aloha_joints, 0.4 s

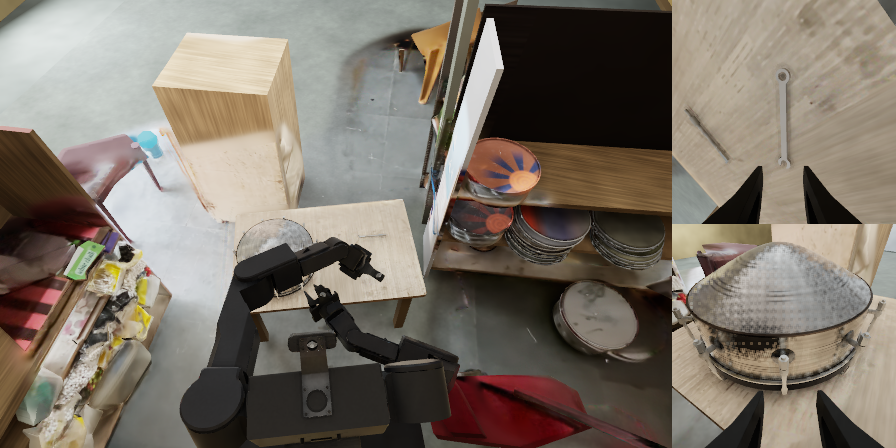R joints -18 22 63 -106 -23 -32 20, 406 14 83, 83 51 -25, 52 -85 0, 35. L joints 71 6 -87 60 18 -53 -43, 484 -160 81, 32 -26 -91, -67 62 -41, 28. Camera -161 -36 1281, 57 -4 -82, -10 -100 -2
[1.233, 0.108, -1.512, 1.047, 0.320, -0.921, -0.754, 0.28, -0.318, 0.382, 1.096, -1.855, -0.398, -0.567, 0.351, 0.35]

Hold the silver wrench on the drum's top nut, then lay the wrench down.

[1.254, 0.087, -1.490, 1.085, 0.354, -0.933, -0.784, 0.28, -0.307, 0.402, 1.103, -1.885, -0.394, -0.568, 0.367, 0.36]
